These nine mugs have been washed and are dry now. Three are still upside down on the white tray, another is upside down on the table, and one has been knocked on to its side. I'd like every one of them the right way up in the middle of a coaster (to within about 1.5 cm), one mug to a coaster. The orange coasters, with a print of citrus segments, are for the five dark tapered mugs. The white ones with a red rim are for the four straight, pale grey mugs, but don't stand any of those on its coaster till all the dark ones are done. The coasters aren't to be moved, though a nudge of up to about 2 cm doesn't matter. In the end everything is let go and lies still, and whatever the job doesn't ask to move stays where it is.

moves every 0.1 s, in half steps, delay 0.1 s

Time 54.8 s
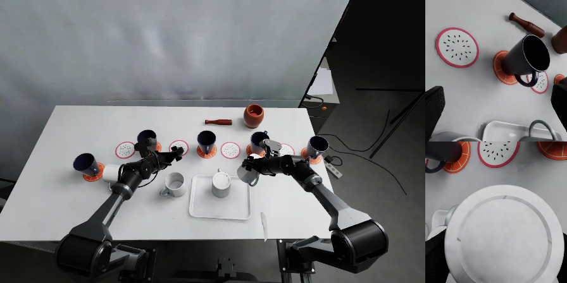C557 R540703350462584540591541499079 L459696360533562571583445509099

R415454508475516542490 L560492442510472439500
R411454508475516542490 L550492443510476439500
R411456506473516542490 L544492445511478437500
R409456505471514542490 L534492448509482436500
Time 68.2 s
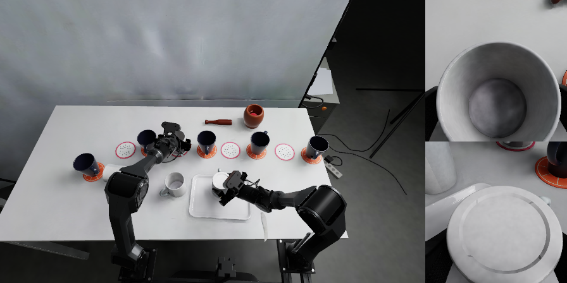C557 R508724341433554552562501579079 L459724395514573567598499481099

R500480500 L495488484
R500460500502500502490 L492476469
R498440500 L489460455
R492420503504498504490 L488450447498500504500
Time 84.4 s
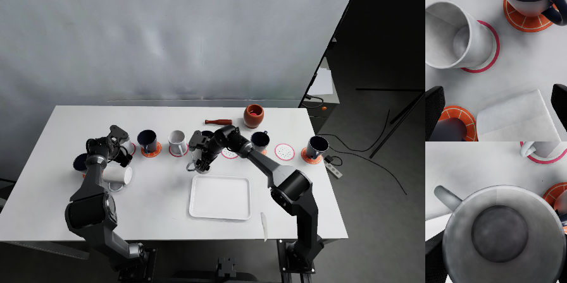C557 R489705358461591512534502594080 L401710367498591542585524452099

R591486571502506502490 L520500469468550532500
R587492574504508504490 L518500469466550532500
R576504582506508506490 L518500471466550532500
R568514585508508507490 L516502471466550532500
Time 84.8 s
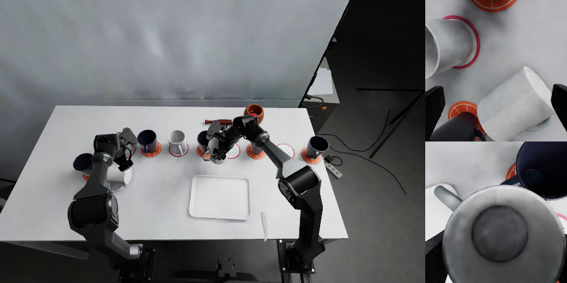C557 R507705372462592514539503592080 L405709362491596525560525424099

R556520582507508509490 L514502471466550532500
R546522580509508509490 L514504473464550531500
R535520573511506509490 L512504473463550533500
R529520566511506509490 L512504475463548533500
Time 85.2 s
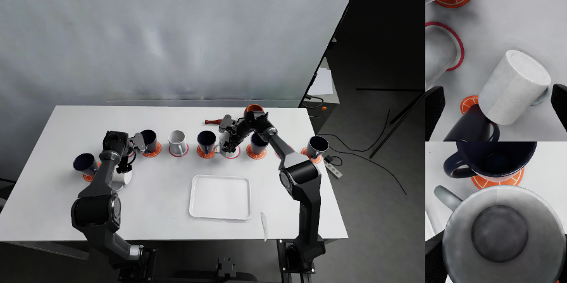C557 R518712384461591516543502590080 L408708358480597512533518407099

R516522551510504507490 L510508475464546531500
R507524539510504507490 L508510476462546531500
R500510526508502507490 L504514478464540527500
R497494516508502507490 L499518480466538526500
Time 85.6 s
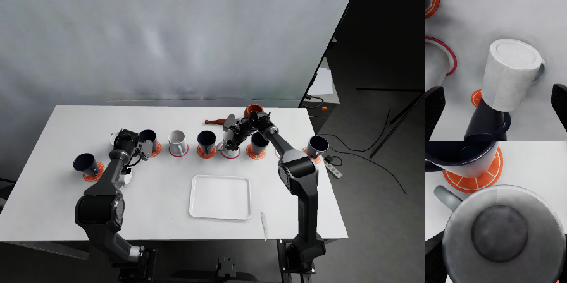C557 R521719391460590519544501590080 L410708355467594503505505400099

R499486508506502504490 L491532483472528520500
R499484508504502504490 L483546483477522516500
R500484506504502504490 L485542483483512511500
R500482506504502504490 L493530487489508507500
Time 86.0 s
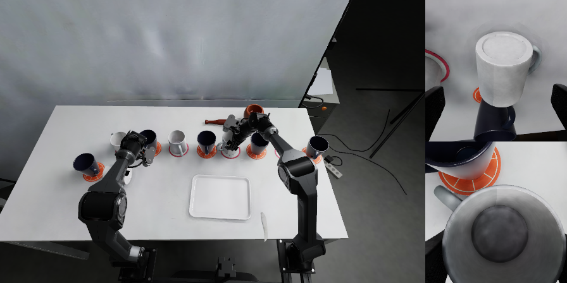C557 R520720391460589519544500590080 L409711353458591497492493401099

R500484506 L496518494494506506500
R502486504 L496514496494504504500
R502488504 L498512496494504504500
R500492502 L498514494494504504500
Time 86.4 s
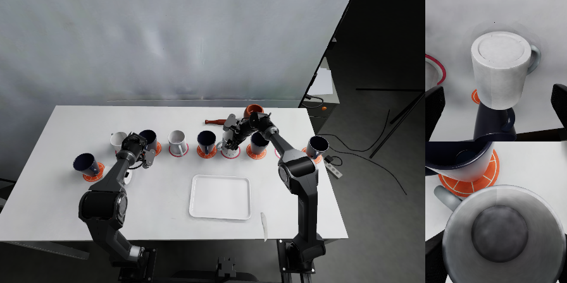C557 R521719392458589520545500589080 L408712353457590497490492401099

L498512494494502504500
L500508496
L500504498
hold
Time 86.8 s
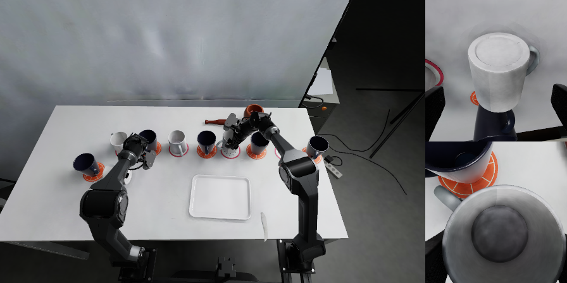C557 R521718392458588521545500589080 L408713352456590495489489401099

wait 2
R500510500 L488522499
R500522500 L478546496
R500530500 L466564496
R500536500 L460572495
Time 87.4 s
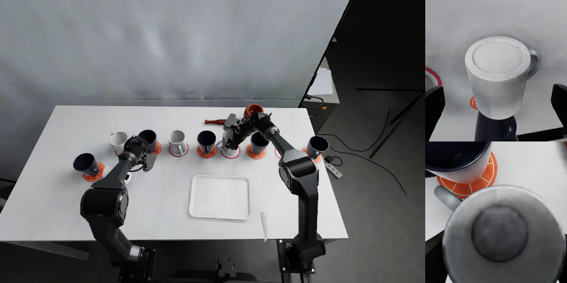C557 R520719392458588522545499589080 L407718352455589495487488402099

R500536500 L460566497
R500536498 L464560499
R500534498 L472544500
R500530498 L476534500
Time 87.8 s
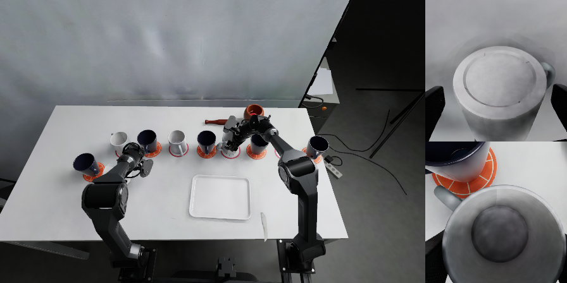C557 R520722392458588522545499589080 L401729351456589495487488402099

R500524498 L484518501
R502518496 L490508499
R502516496 L492500499
R502514496 L494500498
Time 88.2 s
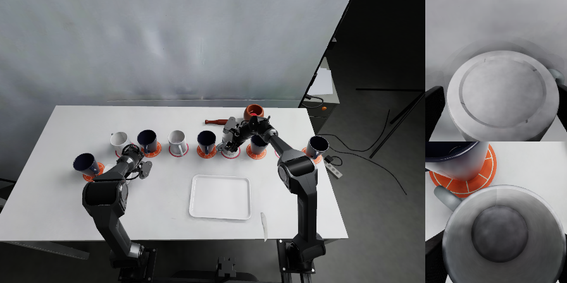C557 R520724393458588522545499589080 L400732352456589496487489402099

R500512496 L494500498
R500514496 L494500498
R502512498 L494500498
R500510498 L496500500
R500506498
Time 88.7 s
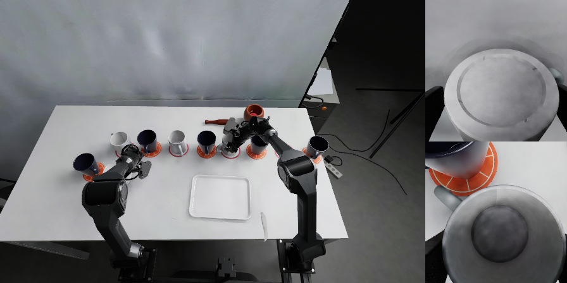C557 R520725392458588522545499589080 L399733351456590496488489401099

hold
hold
R500500500500502500520 L500500500502502500460
R500500500500502500520 L500500500500502500460
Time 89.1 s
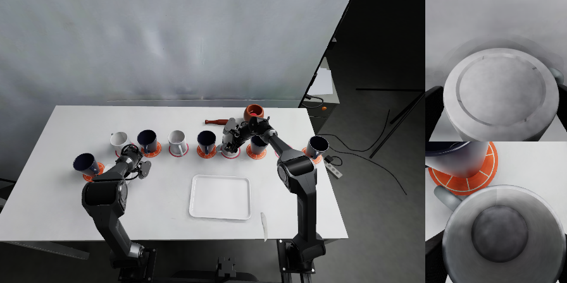C557 R520726392458588521545500589081 L399733351456590496488489401092

R500500500500502500516 L500498500500500500460
R500506496 L500498500500500500460
R502508494 L500498500500500500460
R502508494 L500498500500500500460
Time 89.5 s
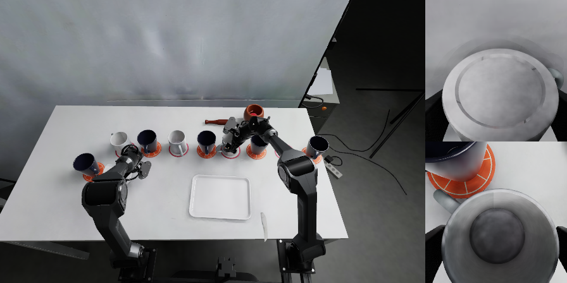C557 R520724393458588523546499589098 L399733351456590496488489401079

R500508494
R509494491 L500476500
R515482489496498498500 L500452500502502502490
R523464486 L506434500504496498490
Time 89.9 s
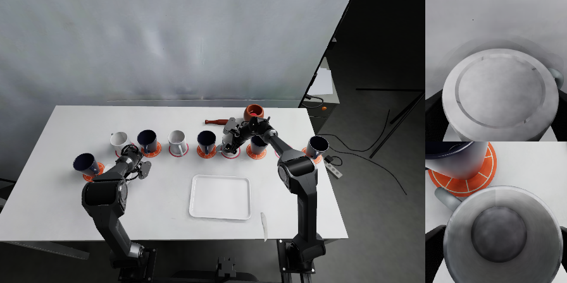C557 R521724392458588522546499589098 L399732351456590495488489401079

R531450484 L510418505506490496490
R535436483500502498500 L531430508513478487490
R538430481500504500500 L550448506516468479490
R534428474494516504500 L570466505520456471490
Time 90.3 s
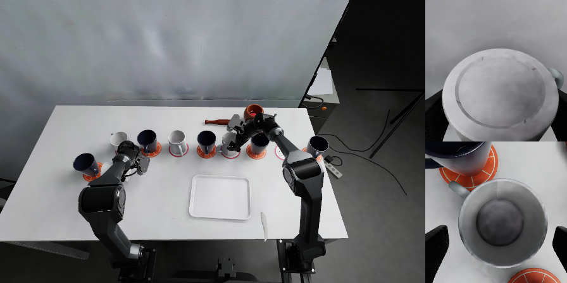C557 R524716390457588522546500589098 L401724350460592494495491401079

R532430470487526509500 L584474508521450465490
R526434468483536513500 L593474513523444464490
R522438468483542517500 L597474515523442462490
R518442467483546519500 L601472515521442461490
